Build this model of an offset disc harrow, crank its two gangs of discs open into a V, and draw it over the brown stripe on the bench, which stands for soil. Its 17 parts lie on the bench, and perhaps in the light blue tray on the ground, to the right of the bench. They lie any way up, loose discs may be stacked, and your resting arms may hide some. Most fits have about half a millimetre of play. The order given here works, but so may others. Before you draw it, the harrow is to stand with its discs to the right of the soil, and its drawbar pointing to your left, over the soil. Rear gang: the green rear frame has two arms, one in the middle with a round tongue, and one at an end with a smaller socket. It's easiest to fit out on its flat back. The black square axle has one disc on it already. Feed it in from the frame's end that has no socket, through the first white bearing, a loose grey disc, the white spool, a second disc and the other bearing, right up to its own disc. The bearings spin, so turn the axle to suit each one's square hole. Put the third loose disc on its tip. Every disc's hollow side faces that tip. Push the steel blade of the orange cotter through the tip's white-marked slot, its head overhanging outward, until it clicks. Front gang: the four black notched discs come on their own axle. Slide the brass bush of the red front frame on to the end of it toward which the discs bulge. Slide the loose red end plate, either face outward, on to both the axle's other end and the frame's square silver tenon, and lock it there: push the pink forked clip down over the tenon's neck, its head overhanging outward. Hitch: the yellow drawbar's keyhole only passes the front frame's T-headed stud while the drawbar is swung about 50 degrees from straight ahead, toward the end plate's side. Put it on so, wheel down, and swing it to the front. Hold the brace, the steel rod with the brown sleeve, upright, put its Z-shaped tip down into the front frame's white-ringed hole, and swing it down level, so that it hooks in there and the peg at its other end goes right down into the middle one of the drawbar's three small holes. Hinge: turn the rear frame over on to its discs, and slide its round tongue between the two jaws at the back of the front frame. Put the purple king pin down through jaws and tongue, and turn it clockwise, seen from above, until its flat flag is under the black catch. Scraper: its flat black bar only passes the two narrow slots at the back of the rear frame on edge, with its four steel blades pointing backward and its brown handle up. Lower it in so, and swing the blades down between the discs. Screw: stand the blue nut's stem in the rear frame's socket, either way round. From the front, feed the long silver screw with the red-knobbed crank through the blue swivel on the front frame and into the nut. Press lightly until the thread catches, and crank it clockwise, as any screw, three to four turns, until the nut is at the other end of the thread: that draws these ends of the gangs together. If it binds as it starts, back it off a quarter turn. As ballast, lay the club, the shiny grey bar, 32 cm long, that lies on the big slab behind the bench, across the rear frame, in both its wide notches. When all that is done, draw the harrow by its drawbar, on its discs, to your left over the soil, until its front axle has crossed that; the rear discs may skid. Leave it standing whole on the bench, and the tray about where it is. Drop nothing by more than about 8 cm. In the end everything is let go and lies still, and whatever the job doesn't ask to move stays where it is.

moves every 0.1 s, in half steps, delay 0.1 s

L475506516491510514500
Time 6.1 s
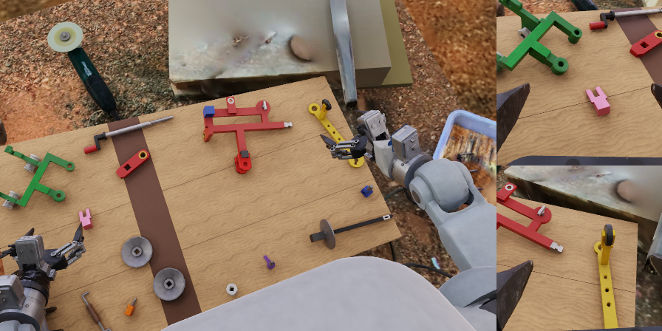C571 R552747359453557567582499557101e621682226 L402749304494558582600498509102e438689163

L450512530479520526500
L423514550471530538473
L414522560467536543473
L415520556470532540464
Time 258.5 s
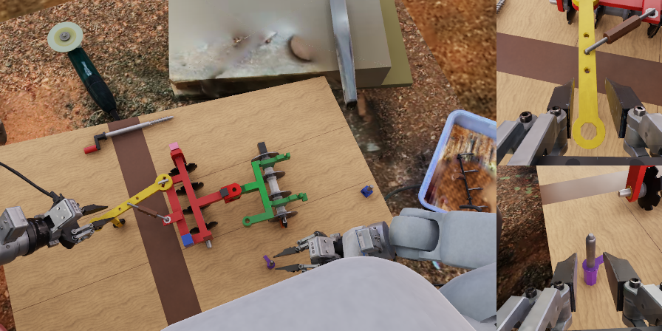C571 R516763280414550489487499599025e639658268 L430749308559570540555502416027e389663195

R489508500
R491508501
R492506499
R494506500
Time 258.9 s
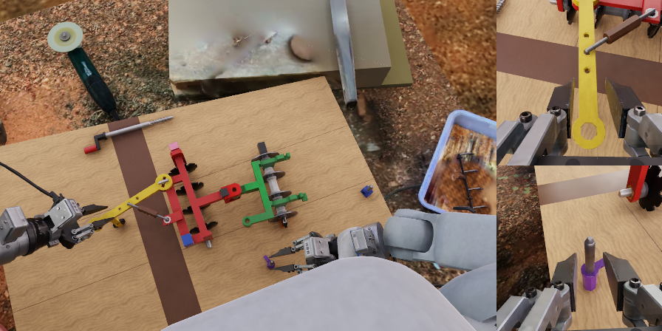C571 R514764280414550490487499599025e638660268 L430749308559570540555502416027e389663195

R496502500500498500475
R499500502500498500475
R499500502500500500485
R500502500500500500492
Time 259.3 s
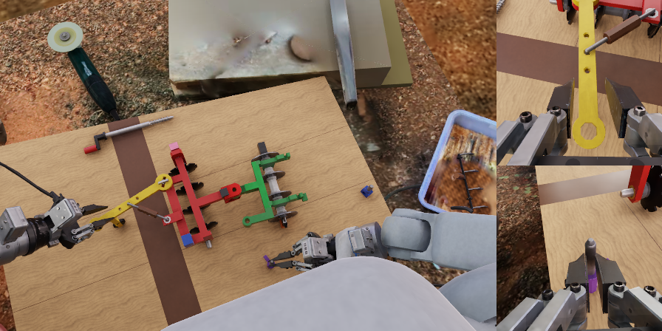C571 R514765280414550489487499599008e638660268 L430749308559570540555502416027e389663196

R500502500500500500492
R502502501500500500492
R502500501
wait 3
R502480501 L530484511492502493500
R501458503 L560470522484502486500
R495428509512496502492 L598450541479506475500
R489408513521492506492 L616442543474508471500
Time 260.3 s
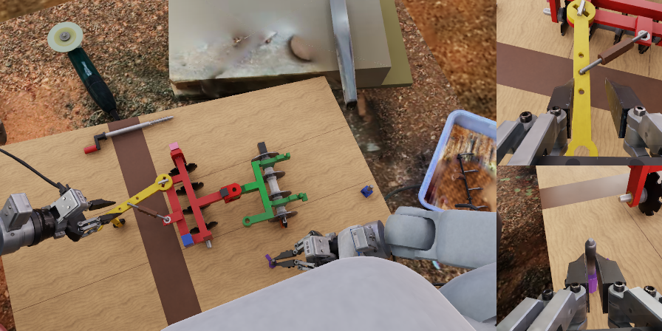C571 R514760280414551489487498599008e640656269 L437745311564569534554491416027e390666201

R483390522537486510492 L622436552473508471505
R481380529551482513492 L618436549473508471505
R478402535560480516492 L613440546474506471507
R478434535564478518492 L607444544474506473500
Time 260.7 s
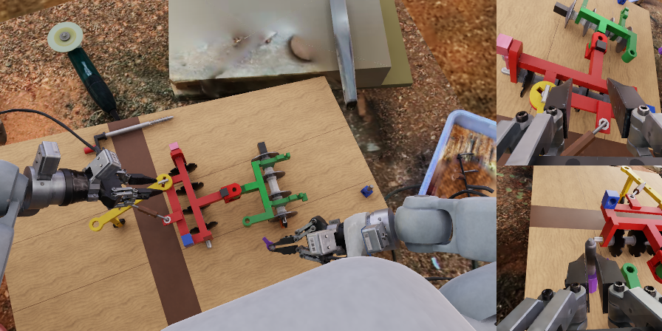C571 R512738287412547497476461589008e643643272 L464731321581557516544460419033e396674221

R480464537565478516492 L593454537477506476500e521500587
R482478542565478516492 L579460534482506480500e514490576
R482484547565480516492 L557476524483504487500
R484488549565480514492 L555474518485504488500
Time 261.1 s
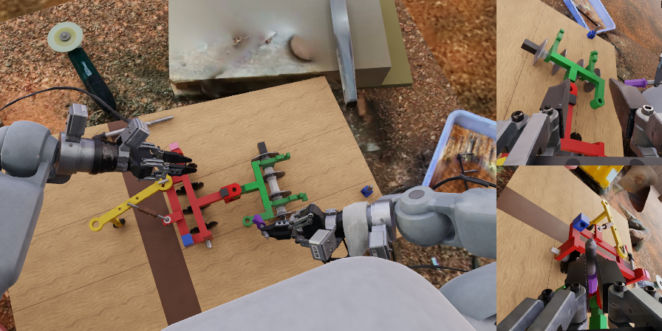C571 R508733294408538501470426561008e643644271 L479723327588547506535445424035e399675235

R484488549565480516492e489548483 L530486511492502493500
R483488551566480516492e487552484 L513494505e486474516
R487492551567480514492 Le477466511
R485490552565480514492 L497506497
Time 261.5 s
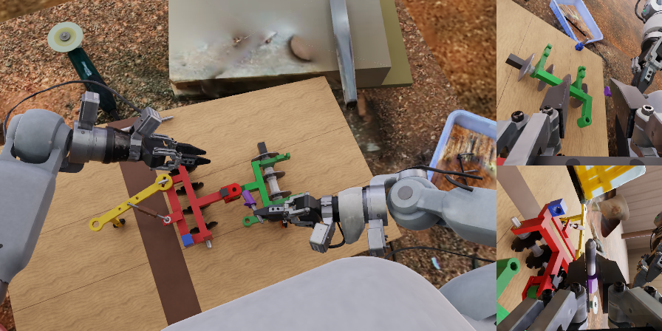C571 R504730304403525500475404507008e640653270 L484720329590543503532440427035e401673240

R484488554565480514492 L501504496
R484488554566480516492
R486488555566482516492 Le484472509
R486490555567482514492 Le481466510
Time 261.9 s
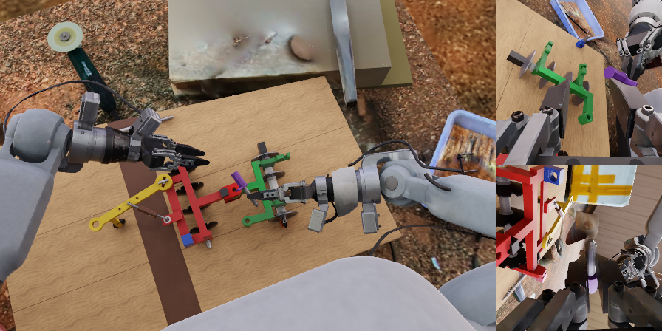C571 R501727314401515495488410457008e635662272 L484719329591542503531439427035e399671241

R486500548563480513492 L499506497
R486508548561482514492
R488526543552486511492
R491540535541488509492 Le488476508
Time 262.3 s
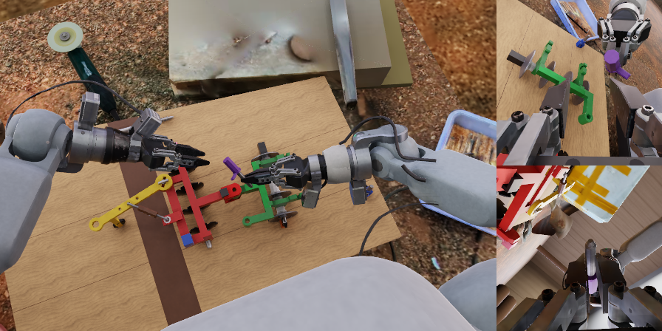C571 R497728322401510486505437422008e628671276 L484720329590544503532440427035e396667242

R493538525530490507492 Le486472510
R496532522520494503492 L497504497
R499516515510498502492
R499506508
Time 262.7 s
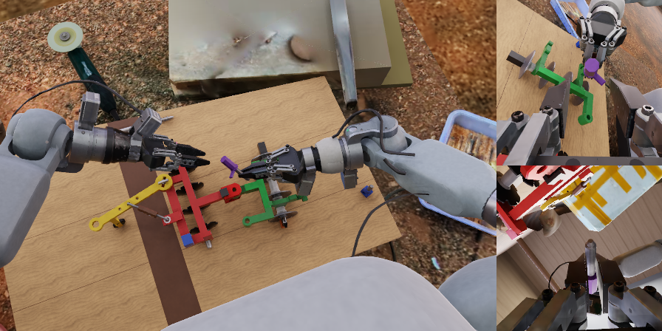C571 R496733325402509483511450414008e622676280 L484720329590544503532440427035e395664244

hold
hold
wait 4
L519508501500500500494
L533514502502500501494
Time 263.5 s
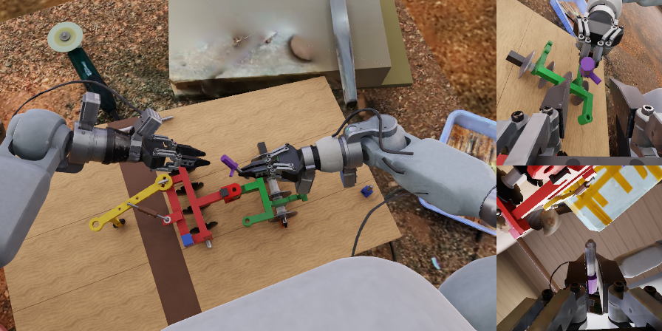C571 R496733326402509483511451414009e621677280 L484721329590544503532440427034e396665244

L541516498
L533512497
L524510498e501492513
L522508498e499488515
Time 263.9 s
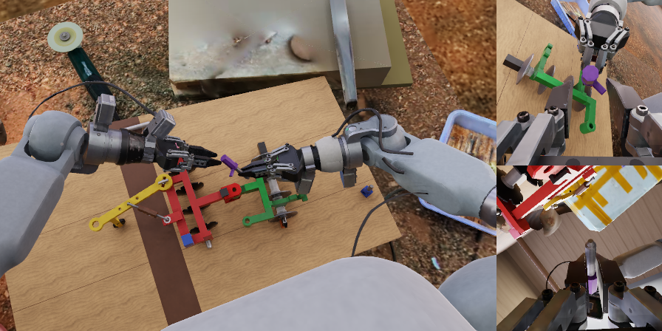C571 R496733326402509483511451414009e621677280 L490723329590544504532440426030e397666245

L516510497
L517506500
L517506500
L514506497
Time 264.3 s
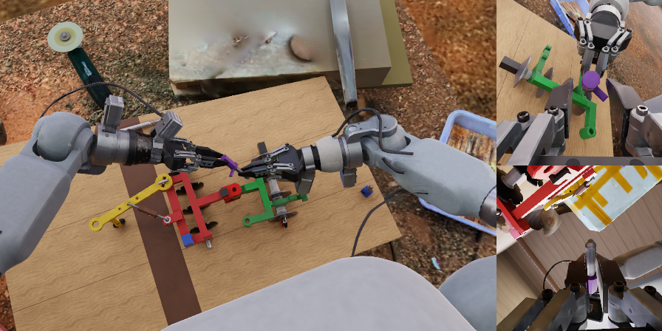C571 R496733326402509483511451414009e621677280 L494724330590544503532441426030e397665247

L511506498e498488512
L511504498e497484514
L504504500499502502470
L503502499500500500470
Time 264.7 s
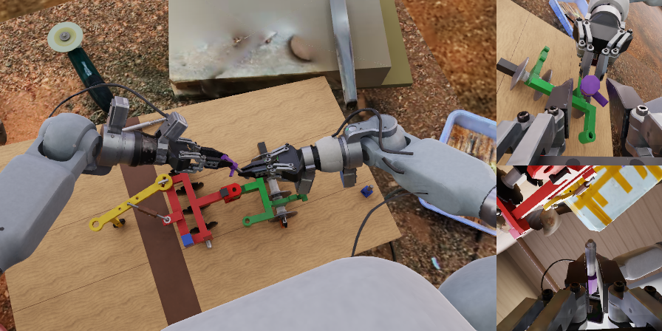C571 R496733326402509483511451414009e621677280 L495725329590544503532440426019e397663248

L502500501500500500481
L503500499500500500486
L503500499498500499486
L503500499498500499486
hold
